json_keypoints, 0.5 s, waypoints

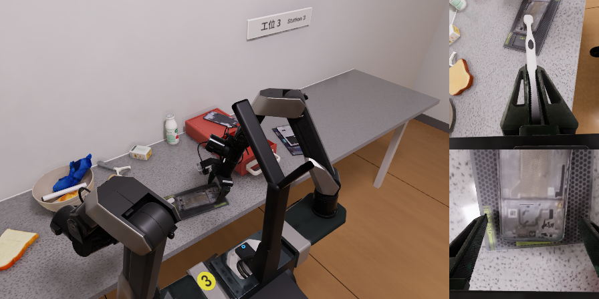R 258 -51 34, 13 41 -90, 96 -29 1, 93. L 171 239 172, 41 -77 -49, -89 -21 -41, 10. Camera -393 373 800, 65 -47 -60, -59 -81 0
{"right": {"points": [241.8, -100.6, 141.8, 204.0, -34.8, 33.2, 311.6, -67.4, 34.1]}, "left": {"points": [121.9, 332.2, 230.2, 157.5, 236.3, 165.7, 184.3, 242.6, 178.1]}}

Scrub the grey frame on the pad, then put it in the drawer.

{"right": {"points": [242.0, -101.8, 124.9, 223.1, -42.8, 16.1, 291.7, -63.5, 16.5]}, "left": {"points": [121.9, 332.2, 230.2, 162.0, 237.4, 167.7, 179.8, 241.6, 176.0]}}
